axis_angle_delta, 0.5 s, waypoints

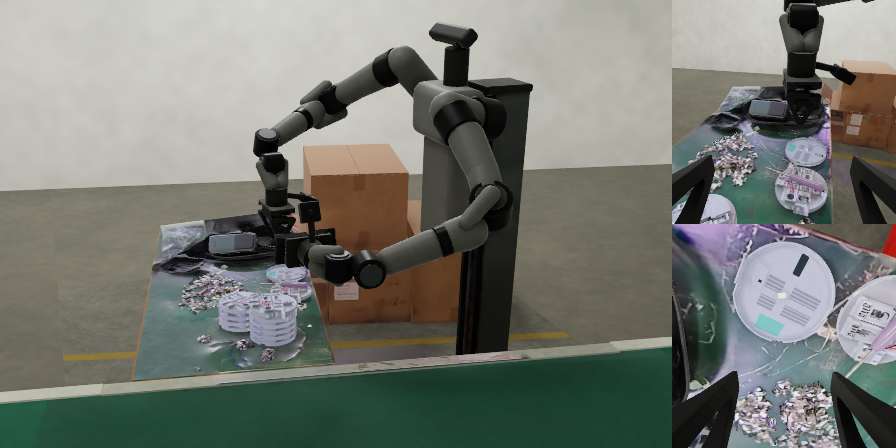R 407 -142 120, 1 0 -100, -8 100 0, 58. L 441 146 227, -1 -100 0, -100 1 0, 88. Camera 920 1698 850, -32 -88 -34, -94 35 0

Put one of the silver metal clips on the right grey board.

right position: -0.3 -0.1 -0.1; rotation: -0.56 0.54 0.63 0.7; gripper: 6.0
left position: 0.0 0.0 0.0; gripper: 9.0
